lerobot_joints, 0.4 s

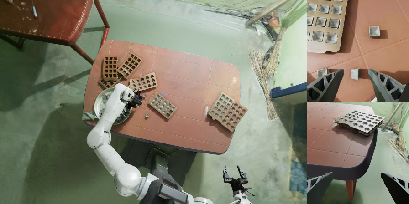R joints -129 -76 150 -122 6 29 72, 249 -409 103, 75 29 -59, 37 -93 1, 82. L joints 42 -28 -43 -74 -2 -6 -88, 420 352 63, -4 -36 -93, -99 16 -2, 42. Camera 294 185 1318, 14 6 -99, 39 -92 0
{"right_j1.pos": -129.1, "right_j2.pos": -76.3, "right_j3.pos": 149.5, "right_j4.pos": -121.9, "right_j5.pos": 6.0, "right_j6.pos": 28.6, "right_j7.pos": 71.5, "right_grip.pos": 100, "left_j1.pos": 41.8, "left_j2.pos": -27.5, "left_j3.pos": -42.9, "left_j4.pos": -73.8, "left_j5.pos": -2.0, "left_j6.pos": -5.9, "left_j7.pos": -88.4, "left_grip.pos": 51}

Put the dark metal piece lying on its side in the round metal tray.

{"right_j1.pos": -129.1, "right_j2.pos": -76.3, "right_j3.pos": 149.5, "right_j4.pos": -121.9, "right_j5.pos": 6.0, "right_j6.pos": 28.6, "right_j7.pos": 71.5, "right_grip.pos": 100, "left_j1.pos": 37.1, "left_j2.pos": -28.9, "left_j3.pos": -37.7, "left_j4.pos": -71.2, "left_j5.pos": -1.7, "left_j6.pos": -7.6, "left_j7.pos": -89.1, "left_grip.pos": 48}
